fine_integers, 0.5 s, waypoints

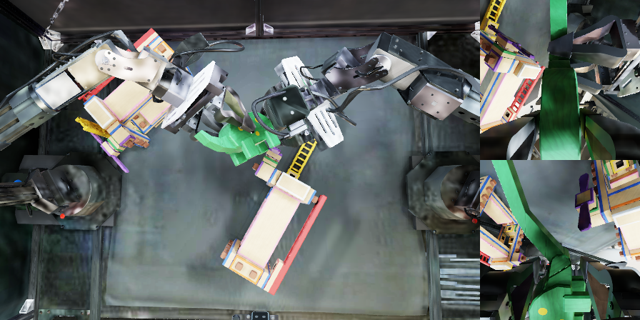R 110 -19 297, -26 61 -75, -88 -46 -6, 46. L 93 34 348, -35 -78 -52, 25 -61 75, 34. Camera -6 5 862, 10 6 -99, 0 -100 -6
10972,-1929,29664,-22446,13205,7951,4616,9253,3363,34820,21673,888,-5377,3368

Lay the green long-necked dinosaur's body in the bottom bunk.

12311,-5171,33392,-22476,13222,7900,4684,9253,3363,34820,21658,871,-5359,0
